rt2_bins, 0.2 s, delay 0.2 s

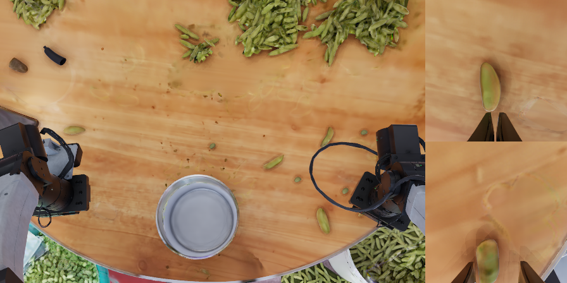R 285 -224 19, -3 -2 -100, -50 -86 4, 29. L 287 348 35, -1 -1 -100, 12 -99 1, 6. Camera 192 28 836, 26 6 -96, 2 -100 -6

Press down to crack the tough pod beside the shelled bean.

0 128 129 128 129 127 128 178 128 128 128 128 128 128 241
